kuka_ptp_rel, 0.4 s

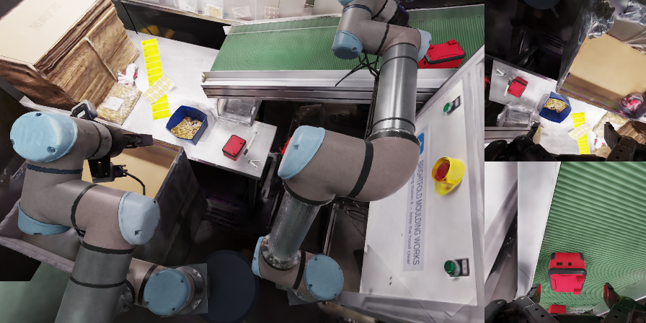R joints 66 -66 66 -116 -145 55, 624 -594 474, -11 -86 -50, 99 -8 -8, 88. L joints 72 -127 112 -103 -82 -16, 374 283 425, 49 -1 -87, 0 100 -1, 88. Camera 8 -3 998, 44 -2 -90, -8 -100 -2

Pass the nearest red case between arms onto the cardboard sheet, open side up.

R: PTP_REL {A1 -1.70, A2 0.19, A3 1.57, A4 -3.87, A5 0.80, A6 -2.57}
